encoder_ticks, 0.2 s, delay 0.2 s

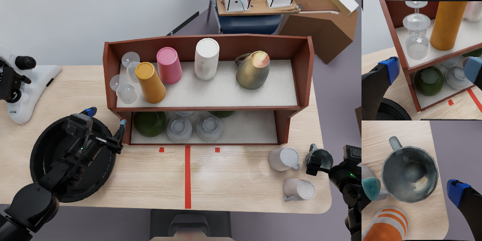R joints -18 65 -8 61 68 15 -16, 214 -449 78, 39 -12 -91, -26 -97 1, 91. L joints -8 -88 31 115 -74 4 -8, 328 223 305, 85 -33 -40, -36 -93 0, 81. Camera 150 -3 850, 28 5 -96, 0 -100 -6
1847,2786,1956,2738,2825,2224,1865,91,1954,1043,2400,3355,1206,2096,1962,81

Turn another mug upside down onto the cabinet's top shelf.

1976,2721,1898,2632,2759,2261,1873,88,1954,1043,2400,3355,1206,2096,1962,82
